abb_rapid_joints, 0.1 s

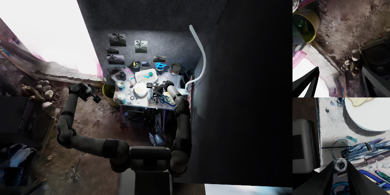R joints -75 7 -87 -37 43 14 -65, 542 -41 82, -12 41 -90, 98 -9 -17, 22. L joints -66 76 -55 -86 -20 -34 -74, 439 441 229, 11 18 -98, -82 57 1, 70. Camera -102 31 1292, 46 -1 -89, 3 -100 2
T_ROB_R: MoveAbsJ [-74.9,7.3,-87.4,-37.0,43.4,13.9,-64.8], vmax, fine, tool0;
T_ROB_R: g_MoveTo 21.9;
T_ROB_L: MoveAbsJ [-66.3,76.4,-54.7,-85.6,-19.8,-33.9,-73.9], vmax, fine, tool0;
T_ROB_L: g_MoveTo 69.9;

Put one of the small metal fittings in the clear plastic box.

T_ROB_R: MoveAbsJ [-74.3,4.4,-85.5,-29.6,39.3,12.4,-67.9], vmax, fine, tool0;
T_ROB_R: g_MoveTo 8.1;
